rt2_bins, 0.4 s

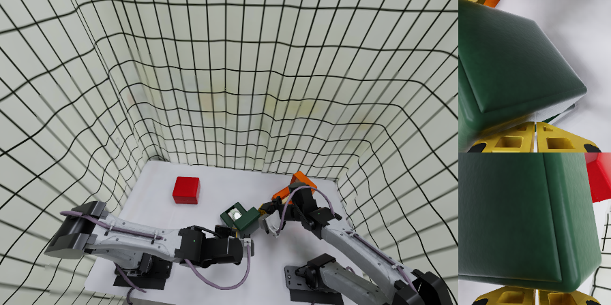R 189 -110 117, 20 78 -59, 61 37 70, 0. L 101 -14 113, 55 -46 -70, -81 -8 -59, 0. Camera -110 7 793, 66 3 -75, 6 -100 2

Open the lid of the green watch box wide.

0 130 124 124 130 120 125 255 125 127 122 135 124 124 255
